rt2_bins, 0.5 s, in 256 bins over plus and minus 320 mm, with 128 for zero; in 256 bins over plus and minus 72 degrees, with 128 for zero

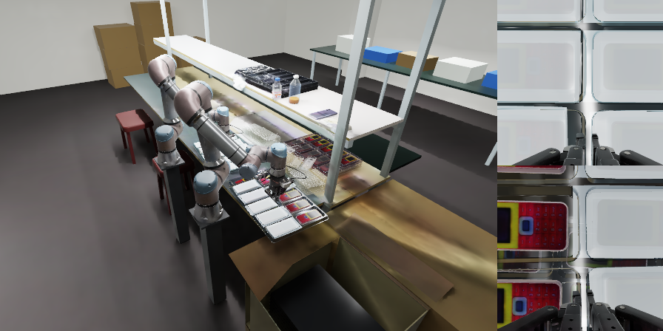R 312 -467 75, 0 0 -100, -100 8 0, 9. L 354 176 29, -1 0 -100, -99 10 1, 9. Camera -422 -1363 1048, 45 71 -55, 85 -53 0

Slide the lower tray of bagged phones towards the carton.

0 123 71 128 128 128 117 254 128 129 137 127 127 128 185
